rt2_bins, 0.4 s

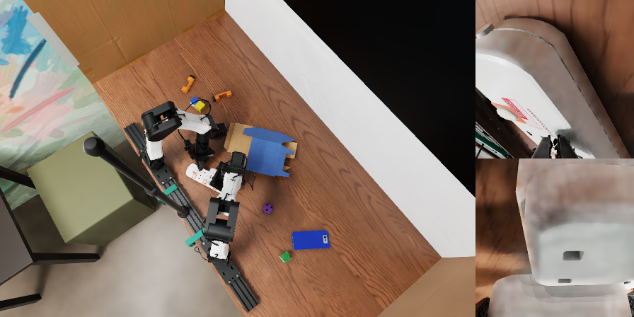R 182 49 46, -30 49 -82, -86 -51 1, 64. L 153 120 41, -48 -46 -74, 87 -13 -48, 0. Camera 56 -272 1349, 19 24 -95, 81 -59 1

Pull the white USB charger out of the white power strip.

0 129 127 129 127 128 127 191 128 129 124 129 127 127 255
